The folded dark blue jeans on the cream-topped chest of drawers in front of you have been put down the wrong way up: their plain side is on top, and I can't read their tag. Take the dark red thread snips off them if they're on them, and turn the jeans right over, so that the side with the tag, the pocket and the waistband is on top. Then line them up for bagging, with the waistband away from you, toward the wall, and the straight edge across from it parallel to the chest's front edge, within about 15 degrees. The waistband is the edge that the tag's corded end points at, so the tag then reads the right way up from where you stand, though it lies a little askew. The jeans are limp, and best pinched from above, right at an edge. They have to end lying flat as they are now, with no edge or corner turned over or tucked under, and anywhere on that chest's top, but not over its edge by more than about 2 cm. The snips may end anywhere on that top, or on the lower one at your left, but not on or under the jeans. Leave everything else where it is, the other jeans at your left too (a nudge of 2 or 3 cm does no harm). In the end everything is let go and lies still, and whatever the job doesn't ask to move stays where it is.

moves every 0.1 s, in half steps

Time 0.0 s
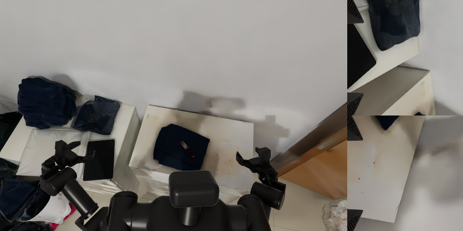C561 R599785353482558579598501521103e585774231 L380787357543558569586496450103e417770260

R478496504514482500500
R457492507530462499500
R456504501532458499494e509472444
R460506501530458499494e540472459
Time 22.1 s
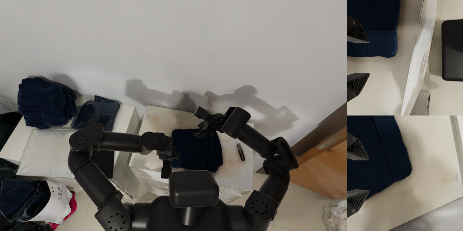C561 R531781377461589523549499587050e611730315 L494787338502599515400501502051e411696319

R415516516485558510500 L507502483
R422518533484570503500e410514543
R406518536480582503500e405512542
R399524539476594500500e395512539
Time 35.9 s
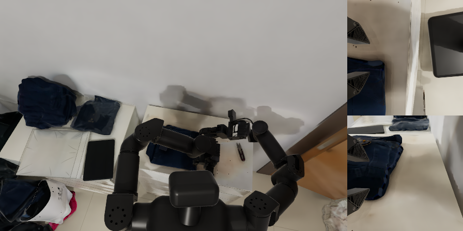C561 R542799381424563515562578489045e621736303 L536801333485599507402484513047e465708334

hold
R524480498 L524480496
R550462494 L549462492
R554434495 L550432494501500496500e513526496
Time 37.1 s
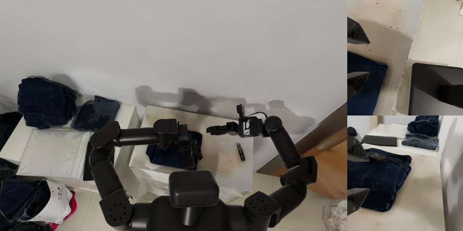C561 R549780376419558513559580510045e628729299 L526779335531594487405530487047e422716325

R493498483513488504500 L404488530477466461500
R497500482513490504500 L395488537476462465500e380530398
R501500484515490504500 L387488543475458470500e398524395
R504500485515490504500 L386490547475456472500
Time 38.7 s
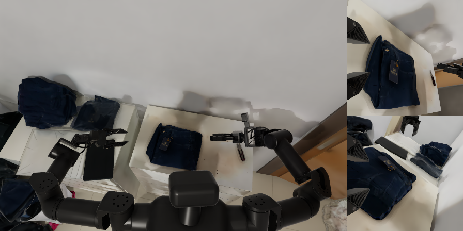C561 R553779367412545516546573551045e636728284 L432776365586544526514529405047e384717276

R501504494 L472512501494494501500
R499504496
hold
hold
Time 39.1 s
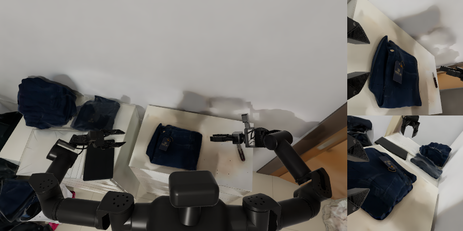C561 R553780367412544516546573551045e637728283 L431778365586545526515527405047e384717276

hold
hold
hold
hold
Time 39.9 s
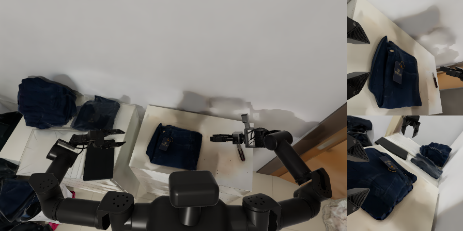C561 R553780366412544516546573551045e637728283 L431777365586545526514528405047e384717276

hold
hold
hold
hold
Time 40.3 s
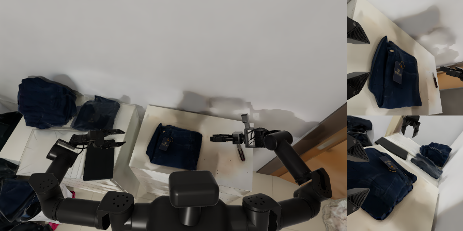C561 R553780366412544516546573551045e637728283 L431777365586545526514528405047e384717276

done
